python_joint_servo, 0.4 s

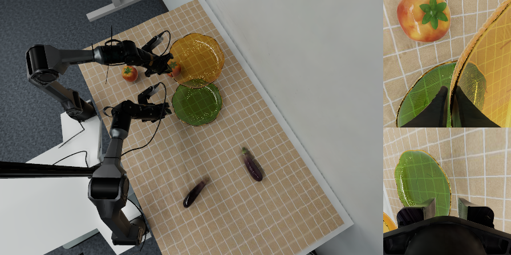R joints 62 123 -101 -36 62 -6, 334 72 115, 56 -6 -83, -82 12 -56, 35. L joints -8 97 -73 -1 36 -91, 435 229 162, 54 -7 -84, 83 -11 55, 3. Camera 312 -214 942, 11 21 -97, 88 -47 0
right.servo_j([1.079, 2.146, -1.758, -0.634, 1.076, -0.099])
right.gripper.move(0.035)
left.servo_j([-0.137, 1.698, -1.268, -0.014, 0.630, -1.586])
left.gripper.move(0.003)

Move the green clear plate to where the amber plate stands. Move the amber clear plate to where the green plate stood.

right.servo_j([1.071, 1.959, -1.537, -0.648, 1.079, -0.046])
right.gripper.move(0.036)
left.servo_j([-0.249, 1.784, -1.326, -0.080, 0.600, -1.470])
left.gripper.move(0.000)
